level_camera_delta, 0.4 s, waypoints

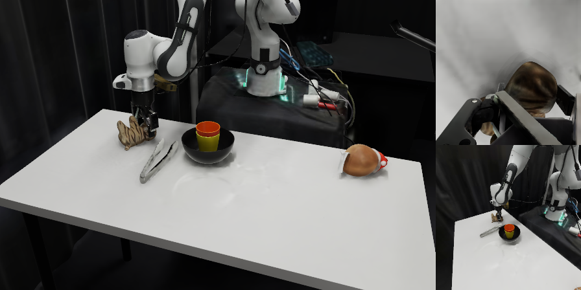R -242 723 1313, 1 100 0, 63 0 -78, 68. Camera 756, 0 51 86, 100 -1 0

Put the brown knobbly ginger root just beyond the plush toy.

R499500499499500500446
